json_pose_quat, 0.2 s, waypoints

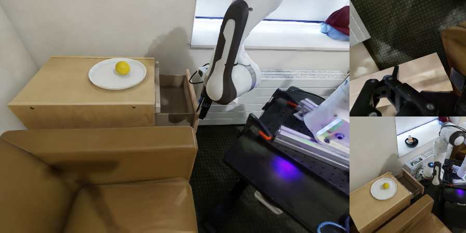R 395 110 115, 12 -5 -99, -43 90 -10, 84. Camera 107 619 654, 47 -51 -72, -69 -72 6
{"arm": {"position": [0.395, 0.110, 0.115], "rotation": [0.053, -0.225, 0.972, -0.039], "gripper": 0.084}}

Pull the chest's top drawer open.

{"arm": {"position": [0.383, 0.101, 0.118], "rotation": [0.067, -0.221, 0.971, -0.057], "gripper": 0.083}}
